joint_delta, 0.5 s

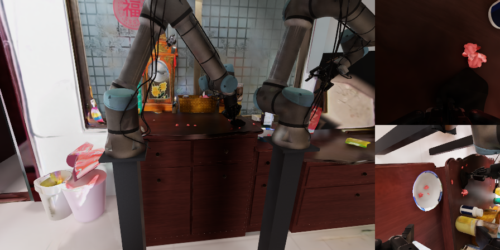R joints 16 -73 91 -63 -70 -70, 322 -667 324, 15 73 -67, 15 65 74, 88. L joints 15 -64 113 -155 -88 85, 298 -202 135, 10 -25 -96, 34 -90 27, 9. Camera -715 199 445, 95 -13 -30, -13 -99 1

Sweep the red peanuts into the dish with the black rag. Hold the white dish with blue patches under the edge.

L493459557498510439491
